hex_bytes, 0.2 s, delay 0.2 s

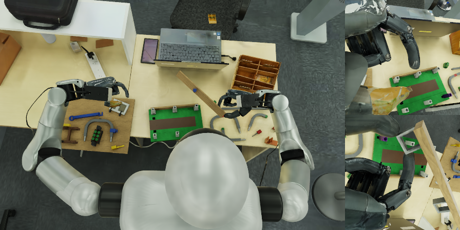R 196 998 357, -67 43 -60, -70 -10 71, 22, tips 28 111 125, 18 140 134, 2 107 74, -19 110 78, -39 109 74. L -180 915 376, 62 61 -49, -53 -13 -84, 28, tips 55 -112 115, 58 -147 129, 28 -105 67, 7 -114 72, -12 -119 68. Camera 1323, 0 94 33, 100 0 0

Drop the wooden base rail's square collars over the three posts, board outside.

79A8D28638365D57BDFFF8008008008008008008008008008008008008008008007D874785887656F899A5A800800800800800800800800800800800800800800800
